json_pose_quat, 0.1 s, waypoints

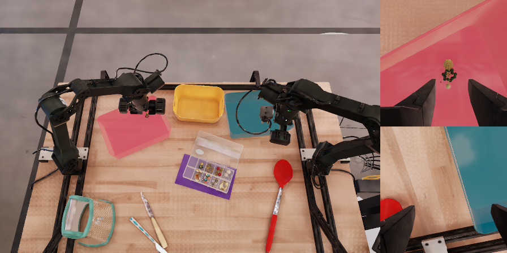R 117 -296 141, 1 0 -100, 98 -22 1, 70. L 229 199 42, 11 -2 -99, -4 -100 1, 29. Camera -294 14 1052, 41 0 -91, 0 -100 0
{"right": {"position": [0.117, -0.296, 0.141], "rotation": [0.002, 0.780, 0.626, 0.005], "gripper": 0.070}, "left": {"position": [0.229, 0.199, 0.042], "rotation": [0.007, 0.998, -0.018, 0.058], "gripper": 0.029}}

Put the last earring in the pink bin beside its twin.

{"right": {"position": [0.116, -0.295, 0.141], "rotation": [0.004, 0.781, 0.625, 0.004]}, "left": {"position": [0.227, 0.199, 0.020], "rotation": [0.003, 0.997, -0.048, 0.060], "gripper": 0.030}}
